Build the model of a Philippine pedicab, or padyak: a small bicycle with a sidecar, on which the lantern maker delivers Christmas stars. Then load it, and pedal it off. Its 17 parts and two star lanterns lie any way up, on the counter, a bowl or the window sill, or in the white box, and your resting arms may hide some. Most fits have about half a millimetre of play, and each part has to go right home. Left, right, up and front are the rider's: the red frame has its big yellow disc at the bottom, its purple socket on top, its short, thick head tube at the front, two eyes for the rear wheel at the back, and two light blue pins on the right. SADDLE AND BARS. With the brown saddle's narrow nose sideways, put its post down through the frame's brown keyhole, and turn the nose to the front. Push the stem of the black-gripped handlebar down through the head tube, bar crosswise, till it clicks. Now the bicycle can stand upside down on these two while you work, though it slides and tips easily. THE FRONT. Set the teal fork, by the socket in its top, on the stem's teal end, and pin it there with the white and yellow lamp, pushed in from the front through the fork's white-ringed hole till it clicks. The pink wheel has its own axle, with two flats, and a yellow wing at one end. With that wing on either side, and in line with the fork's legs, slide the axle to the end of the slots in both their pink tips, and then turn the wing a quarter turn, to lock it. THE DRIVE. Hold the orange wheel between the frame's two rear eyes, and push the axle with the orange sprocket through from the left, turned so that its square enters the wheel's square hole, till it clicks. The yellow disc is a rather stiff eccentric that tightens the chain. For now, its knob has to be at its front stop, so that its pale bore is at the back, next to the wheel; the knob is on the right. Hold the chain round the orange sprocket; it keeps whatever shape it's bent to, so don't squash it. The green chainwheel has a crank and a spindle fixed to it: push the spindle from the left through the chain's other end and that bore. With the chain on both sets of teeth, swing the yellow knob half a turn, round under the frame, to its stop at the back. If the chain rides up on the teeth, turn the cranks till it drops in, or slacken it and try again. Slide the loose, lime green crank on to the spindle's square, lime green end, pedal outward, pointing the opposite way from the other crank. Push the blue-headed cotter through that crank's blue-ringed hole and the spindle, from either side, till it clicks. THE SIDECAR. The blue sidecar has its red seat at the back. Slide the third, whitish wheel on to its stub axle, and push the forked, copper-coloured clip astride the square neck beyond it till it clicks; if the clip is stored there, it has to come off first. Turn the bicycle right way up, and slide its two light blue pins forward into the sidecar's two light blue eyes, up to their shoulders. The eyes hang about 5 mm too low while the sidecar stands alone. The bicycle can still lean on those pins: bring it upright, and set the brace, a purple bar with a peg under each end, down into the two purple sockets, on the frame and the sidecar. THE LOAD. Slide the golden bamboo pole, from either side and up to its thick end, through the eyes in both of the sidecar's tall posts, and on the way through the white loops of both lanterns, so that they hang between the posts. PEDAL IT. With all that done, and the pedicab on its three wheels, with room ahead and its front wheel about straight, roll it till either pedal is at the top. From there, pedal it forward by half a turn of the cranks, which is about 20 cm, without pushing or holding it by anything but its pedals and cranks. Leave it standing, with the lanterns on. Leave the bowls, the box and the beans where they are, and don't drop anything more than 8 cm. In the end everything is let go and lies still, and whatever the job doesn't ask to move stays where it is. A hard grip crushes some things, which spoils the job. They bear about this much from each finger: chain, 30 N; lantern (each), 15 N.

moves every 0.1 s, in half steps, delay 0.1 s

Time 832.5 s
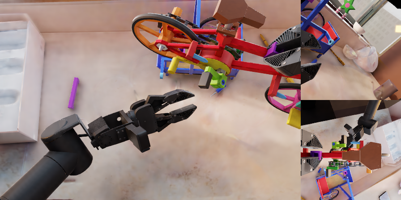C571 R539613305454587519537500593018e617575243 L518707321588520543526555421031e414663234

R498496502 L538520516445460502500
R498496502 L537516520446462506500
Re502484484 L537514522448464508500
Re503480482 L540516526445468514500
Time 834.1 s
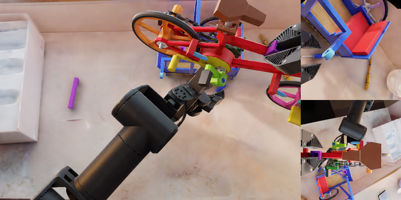C571 R538612305453586519537500593018e618571240 L535720331556571543562500421031e446664244

hold
hold
L509508505
L515514510
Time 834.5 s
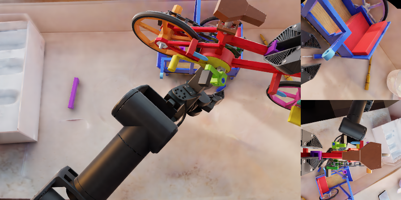C571 R538612305453586519537500593018e618571240 L535720332556571543562500421031e446664244

L517514509
L509508505e493490521
L507508505e486488524
L502510510
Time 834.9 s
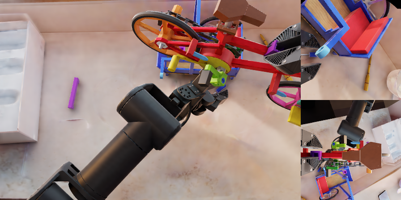C571 R538612305453586519537500593018e618571240 L538723333556570543562499421031e447663247

L507510507
L512510504
L511508506e497488520
L508506503e490486523
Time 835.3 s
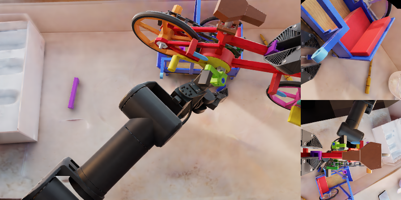C571 R538612305453586519537500593018e618571240 L539725334556570543562499421031e447661249

L499504506502500502469
L500502502500500500469
L500500498500500500479
L502500498500500500490
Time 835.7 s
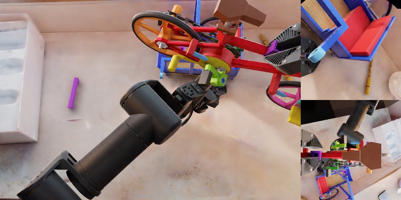C571 R538612305453586519537500593018e618571240 L539725335556571544562500421010e445660251

L502500498500500500490
L500500498500500500490
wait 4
L476476482
L453452464
L442432459509502497490
L444420455515506496490
